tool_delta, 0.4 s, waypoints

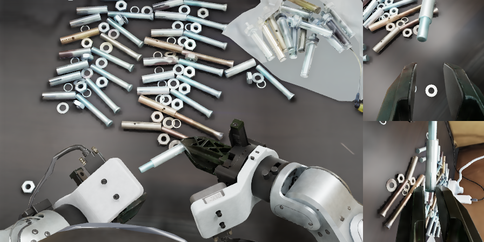R 12 669 184, -75 48 45, -22 -83 51, 10. L -60 693 138, 54 67 50, 62 8 -78, 25. Camera 759, 0 95 31, 100 0 0

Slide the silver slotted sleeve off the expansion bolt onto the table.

R500500500500500500490 L529497483491516502499
